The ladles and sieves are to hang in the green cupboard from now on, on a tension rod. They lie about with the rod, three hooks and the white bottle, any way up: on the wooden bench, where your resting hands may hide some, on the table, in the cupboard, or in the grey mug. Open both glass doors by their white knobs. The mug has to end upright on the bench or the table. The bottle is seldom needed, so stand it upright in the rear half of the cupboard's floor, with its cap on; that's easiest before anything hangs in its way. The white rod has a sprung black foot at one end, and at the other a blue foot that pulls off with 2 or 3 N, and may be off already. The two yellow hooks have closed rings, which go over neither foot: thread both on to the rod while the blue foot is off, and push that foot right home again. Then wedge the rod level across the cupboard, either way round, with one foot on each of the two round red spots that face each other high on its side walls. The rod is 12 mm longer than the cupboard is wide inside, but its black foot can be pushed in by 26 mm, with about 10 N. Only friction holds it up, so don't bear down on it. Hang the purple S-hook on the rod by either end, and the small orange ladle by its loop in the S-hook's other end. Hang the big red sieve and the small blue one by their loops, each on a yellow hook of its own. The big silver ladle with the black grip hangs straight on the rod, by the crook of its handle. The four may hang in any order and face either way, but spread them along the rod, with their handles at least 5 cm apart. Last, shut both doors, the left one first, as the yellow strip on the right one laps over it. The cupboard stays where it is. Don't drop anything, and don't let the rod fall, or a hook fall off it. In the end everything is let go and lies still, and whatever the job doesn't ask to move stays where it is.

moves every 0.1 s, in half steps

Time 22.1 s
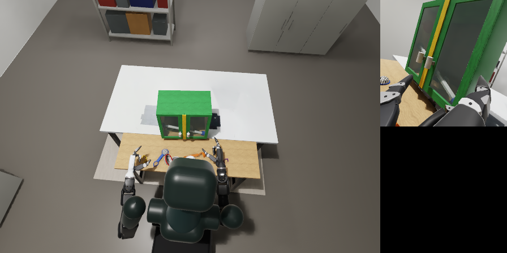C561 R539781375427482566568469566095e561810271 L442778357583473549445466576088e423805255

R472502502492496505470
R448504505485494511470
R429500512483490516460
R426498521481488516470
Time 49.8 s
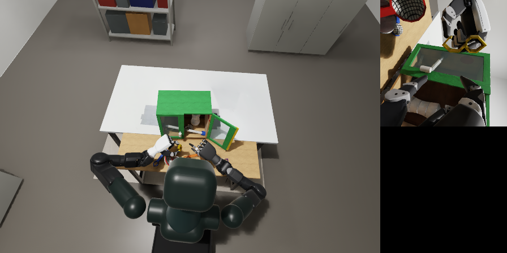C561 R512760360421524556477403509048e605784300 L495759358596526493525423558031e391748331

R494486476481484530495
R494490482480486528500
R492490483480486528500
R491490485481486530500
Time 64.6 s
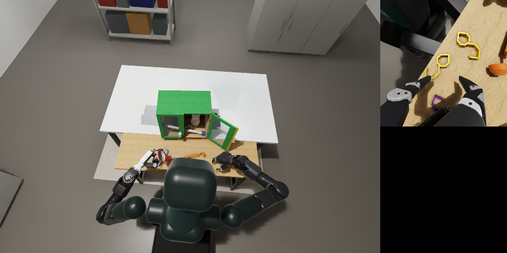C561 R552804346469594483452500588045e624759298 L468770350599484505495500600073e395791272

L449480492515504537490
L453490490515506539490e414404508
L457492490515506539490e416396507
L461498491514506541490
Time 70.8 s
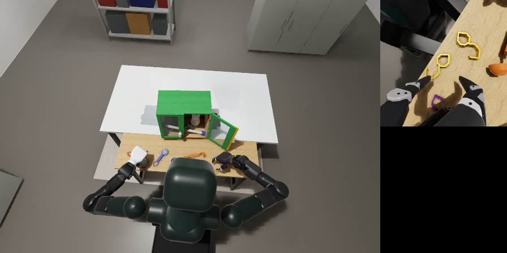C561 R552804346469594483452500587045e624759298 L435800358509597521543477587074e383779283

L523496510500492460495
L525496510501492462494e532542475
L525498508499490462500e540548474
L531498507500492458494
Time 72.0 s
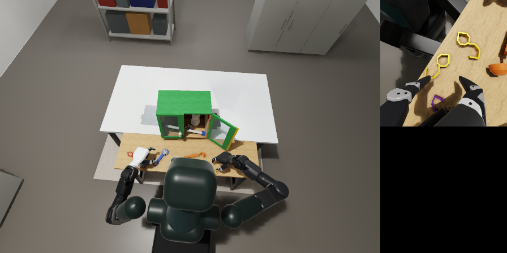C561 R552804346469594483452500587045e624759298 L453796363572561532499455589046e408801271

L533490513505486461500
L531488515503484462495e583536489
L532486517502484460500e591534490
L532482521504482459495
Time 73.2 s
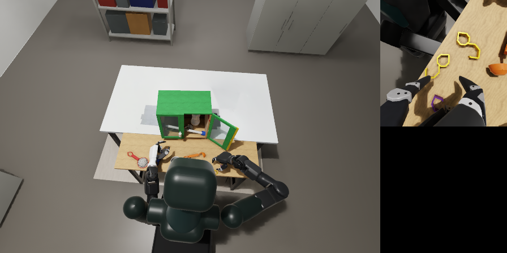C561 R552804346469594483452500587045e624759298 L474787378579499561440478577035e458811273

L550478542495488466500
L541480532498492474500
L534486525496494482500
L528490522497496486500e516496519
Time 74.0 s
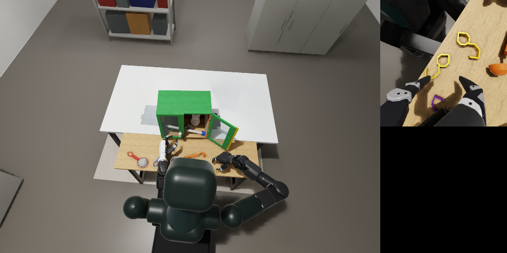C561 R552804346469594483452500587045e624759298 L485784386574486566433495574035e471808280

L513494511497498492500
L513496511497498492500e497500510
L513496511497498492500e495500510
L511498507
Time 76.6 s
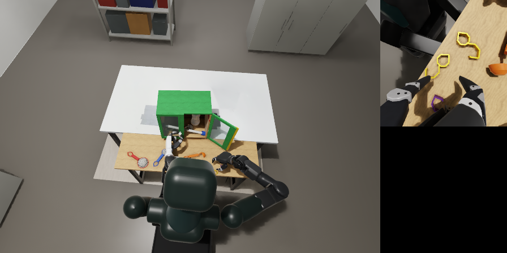C561 R552804346469594483452500587045e624759298 L494781393572483567432500573017e473806287

L497500484506510495500
L491500469507516493500
L484502457507520491500
L473498444507518491500e438520459
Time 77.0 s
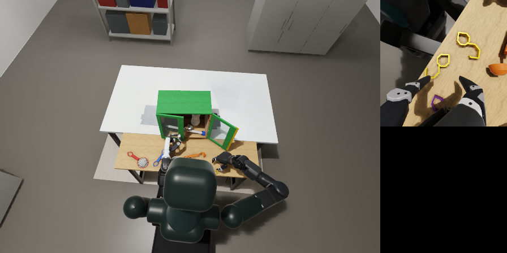C561 R552804346469594483452500587045e624759298 L492781387578476558441501581017e468808284

L460500435506514495500e433518450
L470500454506508499500
L462500457504508502505
L451498450502514500500
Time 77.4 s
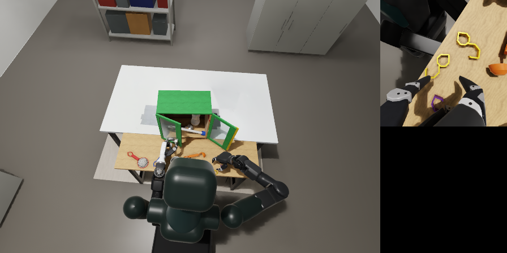C561 R552804346469594483452500587045e624759298 L487781378583473549449501586019e458811277

L454498456502510502500
L444500463502514504500
L434500462500522502500e402500483
L441500471502516504500
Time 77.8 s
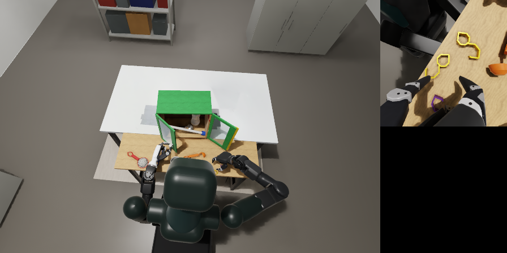C561 R552804346469594483452500587045e624759298 L479781370589472536462501593020e444811274

L436500478503516508500
L424500479501520506500
L430500486503514508500
L427500494501514514490
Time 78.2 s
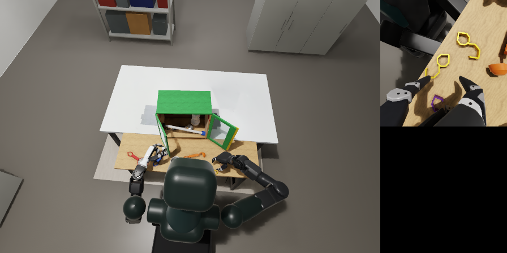C561 R552804346469594483452500587045e624759298 L468781366594474523477501597020e428808274

L420500501498522518504e378460523
L434500504499514516500e397462519
L437500512500512524490
L433500516498518528490
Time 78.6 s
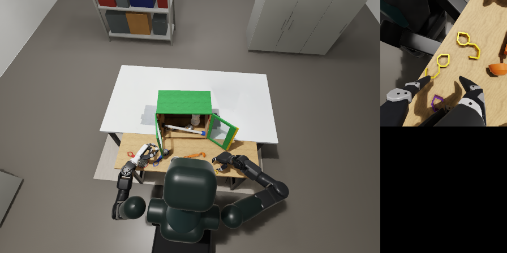C561 R552804346469594483452500587045e624759298 L458781365599485508492500600020e410801279

L424500523499520534504
L424498529501518534490
L425498539503518534494e417422560
L428498545503516534494e427420565
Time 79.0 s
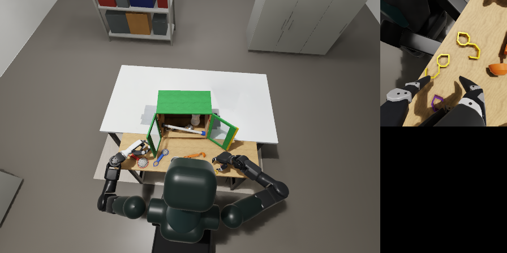C561 R552804346469594483452500587045e624759298 L446781368599506490510499599021e394789289

L432500550501516536494
L438502552503518536490
L447500555505518536490
L451498559507518534504
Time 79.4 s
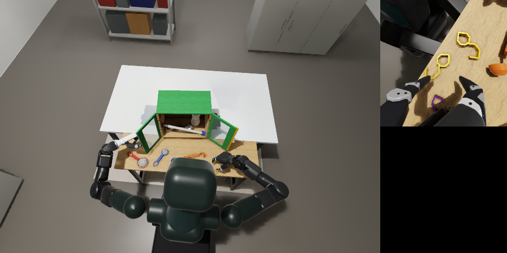C561 R552804346469594483452500587045e624759298 L436781377593529476525499597019e388776303

L463498556506514528500
L472496549506512522500
L479496538505508516500e498454546
L485496529503504512500e495458533
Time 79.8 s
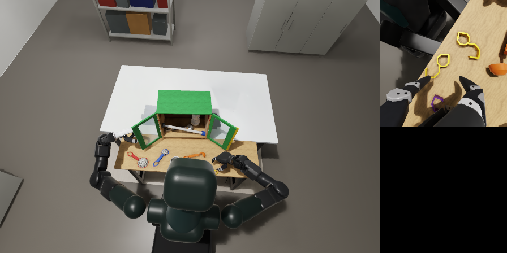C561 R552804346469594483452500587045e624759298 L431782383585542469535499594018e388768314

L488496519501500508528
L491498511500498504528
L494500505500498502514
hold
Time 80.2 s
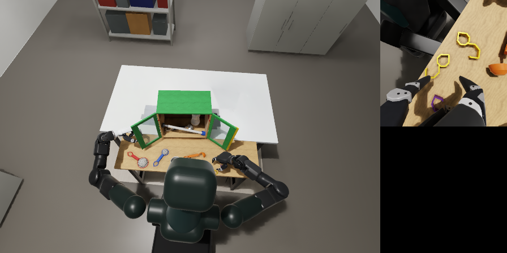C561 R552804346469594483452500587046e624759298 L430782385584544469535500594036e387766316

hold
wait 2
L488494505
L481488508
L477486508
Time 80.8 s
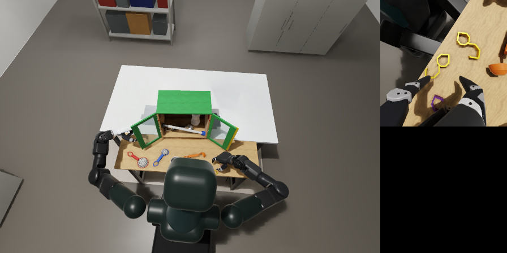C561 R552804346469594483452500587046e624759298 L427781386584545470533501594037e387764317

L478486506
L484488505e493476507
L486490503e490476505
L484492505
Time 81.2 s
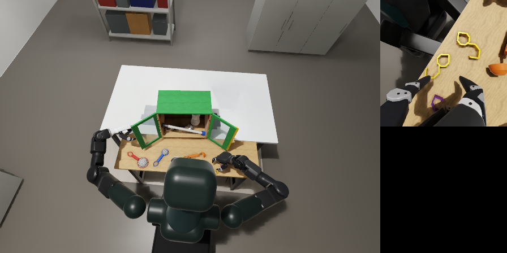C561 R552804346469594483452500587046e624759298 L424779388584545470534501594037e386761319

L486490505
L488490503
L492494501
L496496500
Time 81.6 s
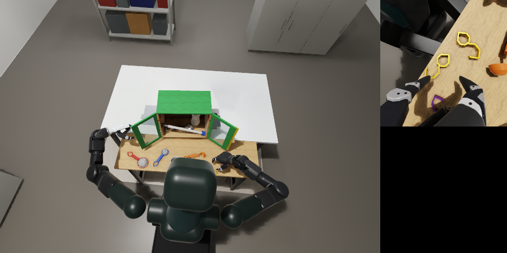C561 R552804346469594483452500587046e624759298 L422778389584545470533501594037e386759320

hold
hold
hold
hold
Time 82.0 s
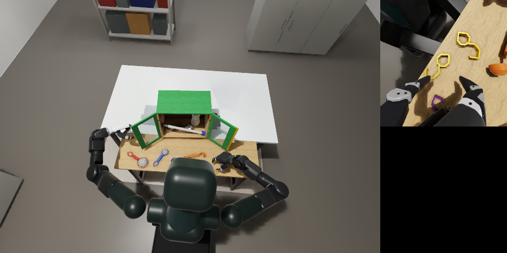C561 R552804346469594483452500587046e624759298 L422778389584545470533501594037e386759320

hold
hold
hold
L492504475506498501494
L483510449512496505494
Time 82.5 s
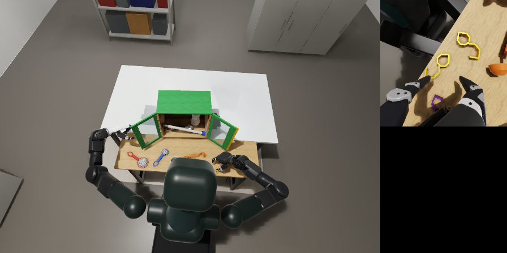C561 R552804346469594483452500587046e624759298 L422777386584547471534496594037e384759316

L481518427513496509500
L485522417511496513500
L491520418511496513500
L503524421511496515500
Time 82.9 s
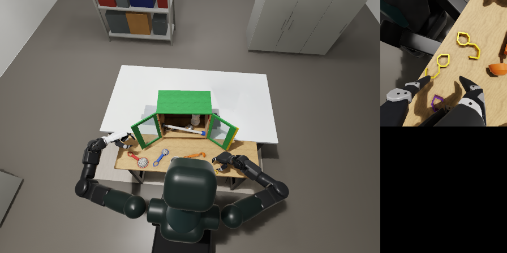C561 R552804346469594483452500587046e624759298 L421778373581555479533487594036e376760299

L519528422514498517500
L527528421516500517500e494532412
L515520448507498509500e505536445
L531524461509498505500
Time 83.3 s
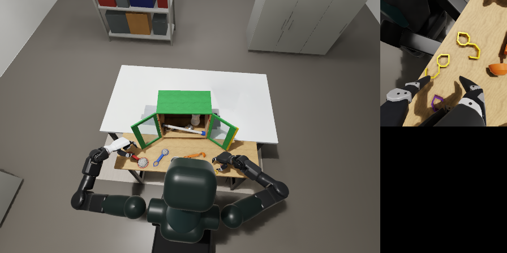C561 R552804346469594483452500587046e624759298 L425781362575565486534481592036e375764286

L545536464513498511500
L558536457517500511500
L538524471510500505500
L541524484510498505500
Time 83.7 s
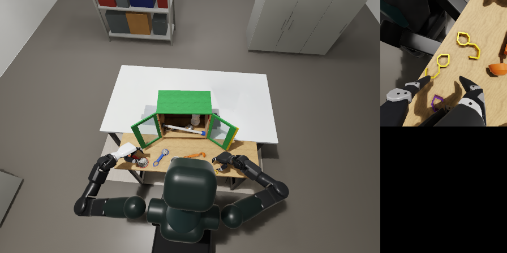C561 R552804346469594483452500587046e624759298 L434787356569572492536475590036e378770279

L550532498519494510500
L571534490521498510500
L549520490510500503500
L551512504512498501500
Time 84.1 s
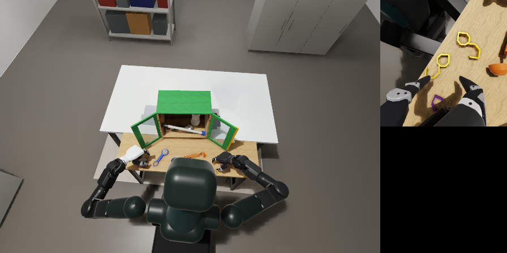C561 R552804346469594483452500587046e624759298 L443792355564577500537469587036e382778278

L556516521519492510500
L576514517521496508500
L579502525523496506500
L575498533523492506500
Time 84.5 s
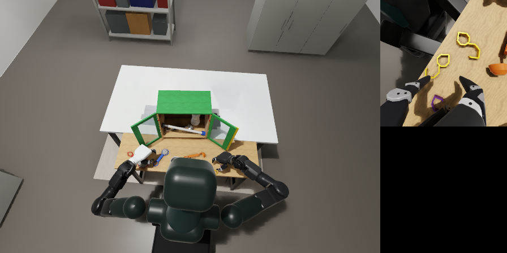C561 R552804346469594483452500587046e624759298 L454797361554582517535460585036e392788282

L575494535521492506500
L576486537518492504500
L572478542518490504500
L572474546520490504500e603550547
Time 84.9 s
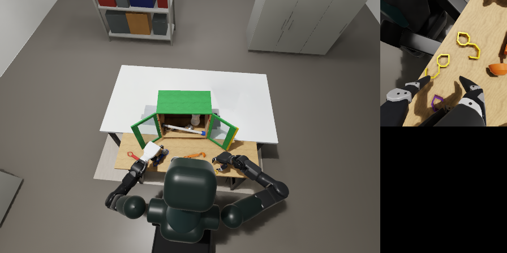C561 R552804346469594483452500587046e624759298 L465796369545583532532451581036e405797291

L551480528512496501500e581540525
L551478528510494497500
L546476544512484505500
L563472549514486505500
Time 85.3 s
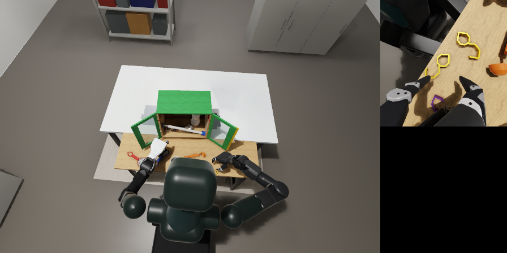C561 R552804346469594483452500587046e624759298 L474792377538582543528445579036e421803297

L551476530510494499500e581518527
L547478530508494501500e585514525
L546476544509486507500
L561474549509486507500
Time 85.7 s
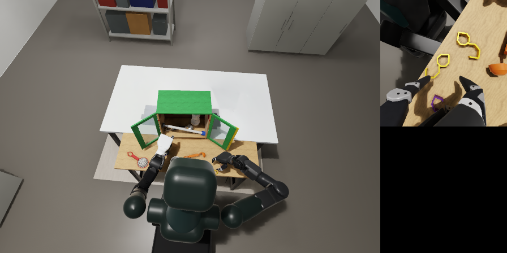C561 R552804346469594483452500587046e624759298 L480790383530581550525443578036e435805303

L549476530508494501500
L547482532506494503500e570494524
L544484544507486511500e583490527
L558484543505488512500
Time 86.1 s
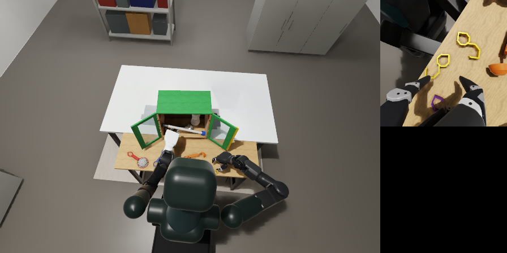C561 R552804346469594483452500587046e624759298 L489786392519580557523440577036e449804309

L551482532505494508500
L539488527503496506500
L528494526503494508500
L524496524503494508500
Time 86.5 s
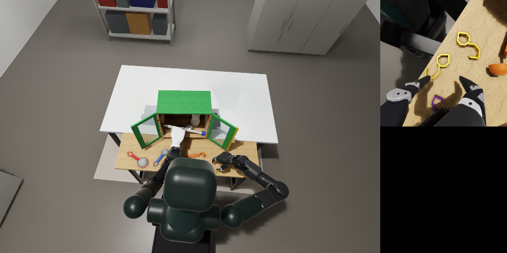C561 R552804346469594483452500587046e624759298 L496785398511580559524441577036e457801314

L524496520503496506500
L518494517502496504500
L515492513502498504500
L513492513502498504500
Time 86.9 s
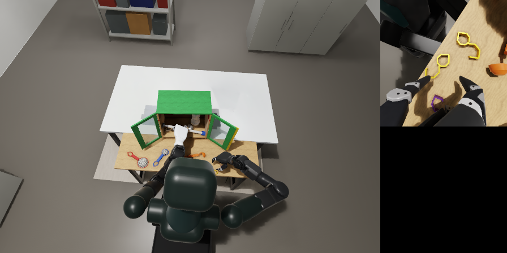C561 R552804346469594483452500587046e624759298 L498786400507581559525442577036e461799316

L513494513502496504500
L513496513
L511496509502498502500
L505494506
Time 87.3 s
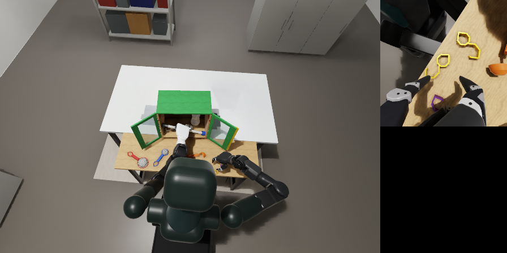C561 R552804346469594483452500587046e624759298 L500786402503581559525442578036e463798318

L504494502
L502494502
L500496502
hold
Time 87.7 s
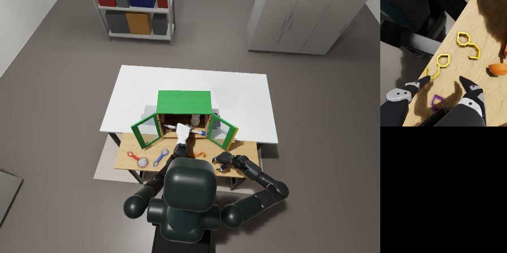C561 R552804346469594483452500587046e624759298 L501785403503580560525442577036e463798318

hold
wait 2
L501508506
L499516512
L499514508
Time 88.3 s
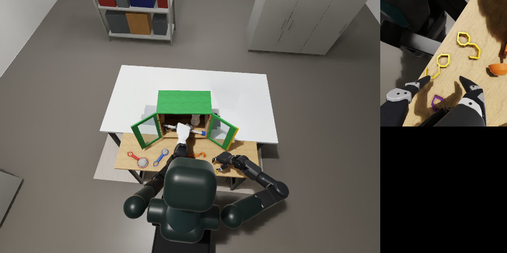C561 R552804346469594483452500587046e624759298 L501786404503580560525441577036e463798318

L499514508
L499514508
L497516508
L499514508
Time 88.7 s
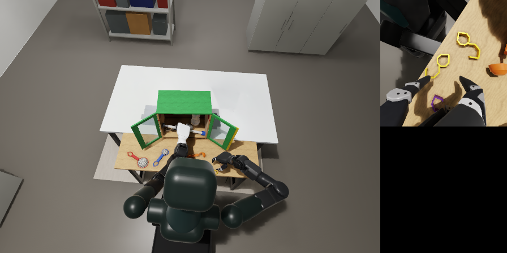C561 R552804346469594483452500587046e624759298 L501788405503579561525441577036e463798318

L499514508e509502491
L499516508e509504491
L500512504
L500508500498500500467
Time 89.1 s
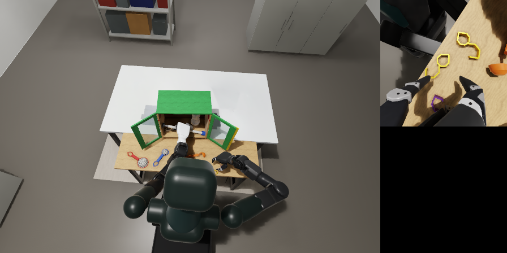C561 R552804346469594483452500587046e624759298 L501789407503579561524440577025e464798318

L500504500500500500467
L500502500500502500491
L500502498500502500491
L498502498500500500491
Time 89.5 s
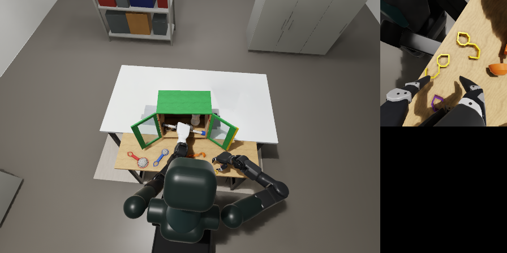C561 R552804346469594483452500587046e624759298 L501789407503579561524440576014e464798318

L500504498
L500504498
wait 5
R501474508509502505500 L500494500498500504491
R502450518515504511500 L500490500499500506491
R504434520523506514500 L498482500501500508491
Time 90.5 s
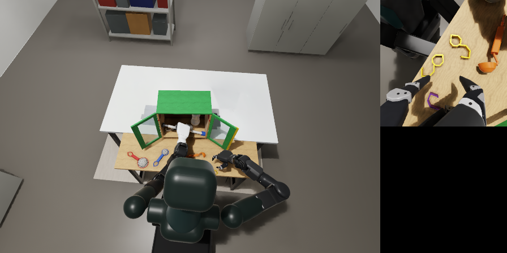C561 R552798349464593491454490588046e625758297 L501789407502580560526442577014e464798318

R504430520527508514500 L498478500501500512491
R505454508517506509500 L500480500501500508491
R501464506519508506500 L499478494501500508491
R495456510529512509500e503520470 L499474486501500510491
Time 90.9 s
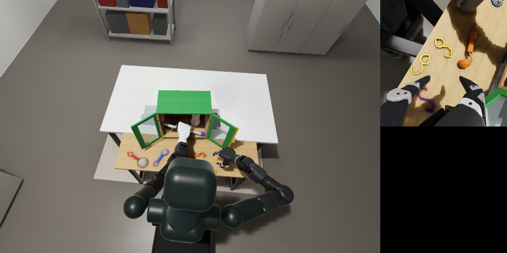C561 R551787352457590509459472587046e627757292 L501787405496581559530445578014e465797319

R489458509533514511500e497538466 L502474472503500506491
R482470506529516513500 L503480462
R476482502526516516500 L501486448
R474484502526518516500 L502496438
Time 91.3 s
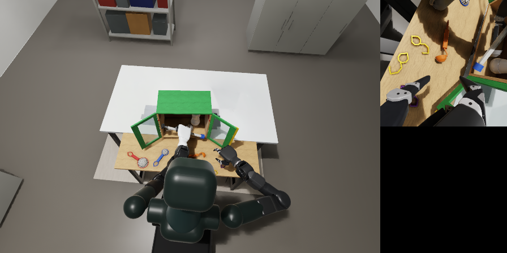C561 R550779356455581537472448581046e624767287 L500783398494579560531444577014e464798316

R470488503524520518500e408648464 L500492436505504486491
R458494500522518524500 L498490438507508471491
R454492502522518522500 L489492443509508465491
R458486506526520520500e391600474 L485494447509508463491
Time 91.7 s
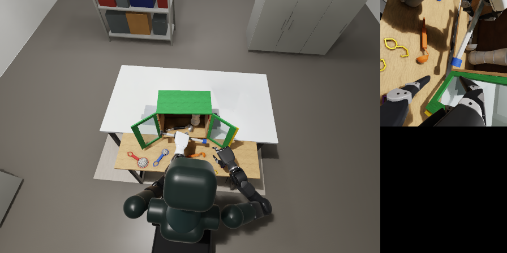C561 R546775359456568559489430571046e608789282 L500780386512575565524434572014e462804306

R446482505526516518500 L479494448511508463491
R442484503523512514500 L478494452509506467491
R454488500515506511500e402556487 L481500468504502480491
R464490499510504505500e408548486 L484498475504502482491
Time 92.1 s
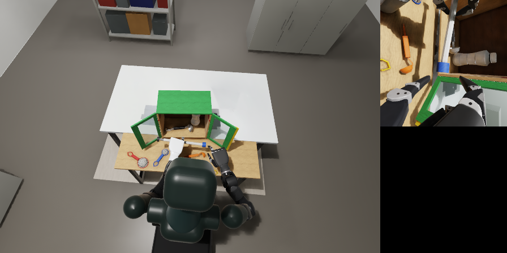C561 R538772360459555573498420560046e590801279 L498779378530568568513427567014e457808295

R470490503510504503500 L488494475506502479491e498512450
R470490501509502505500 L484494477507500483491e503510447
R478490502508502503500e431524488 L488500481505502486491
R482496500e433522488 L493500487503502490491
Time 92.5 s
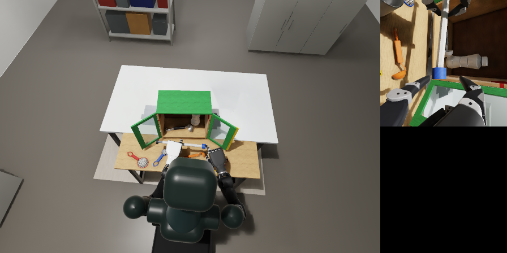C561 R533770360459550577499416554046e579806278 L496778374538561569507423564014e457810288

R492500501 L491498489501500492491
L489496489503500490491e507502471
Re467508493 L489494489505500488491e507504467
Re463508493 L489498487503500488491
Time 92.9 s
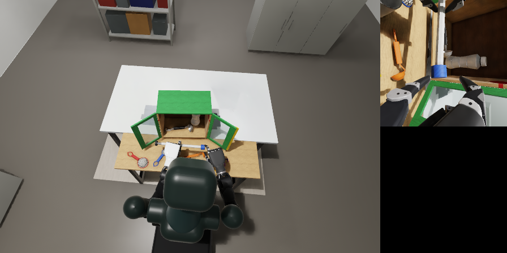C561 R533770361460549577500416554046e573808277 L495778372543557570503422562014e457810283

L493498491503500492491
L494498497
L496498498
L496496500
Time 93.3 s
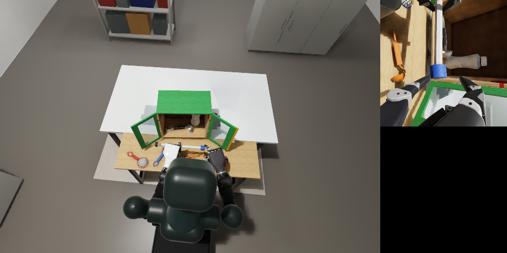C561 R533770361459549577501416554046e571809276 L495778371544556570501421561014e456811281

L498494500
L498494500
L498496500
hold
